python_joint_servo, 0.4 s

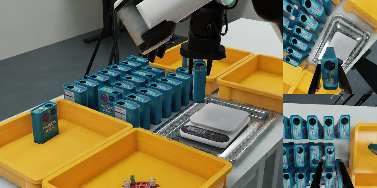R joints -86 -40 68 -71 -64 70 -34, 477 -99 144, 37 1 -93, 3 -100 0, 40. L joints -69 39 -64 -131 47 98 47, 225 27 192, 21 -30 -93, -83 -56 -1, 34. Camera -419 1098 668, 57 -71 -41, -78 -62 0
right.servo_j([-1.494, -0.695, 1.178, -1.237, -1.110, 1.217, -0.588])
right.gripper.move(0.040)
left.servo_j([-1.202, 0.687, -1.117, -2.286, 0.814, 1.710, 0.823])
left.gripper.move(0.034)

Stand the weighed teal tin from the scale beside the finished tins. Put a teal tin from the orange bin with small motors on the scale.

right.servo_j([-1.479, -0.694, 1.136, -1.249, -1.087, 1.244, -0.594])
left.servo_j([-1.171, 0.543, -1.314, -2.130, 0.632, 1.605, 0.758])
left.gripper.move(0.023)
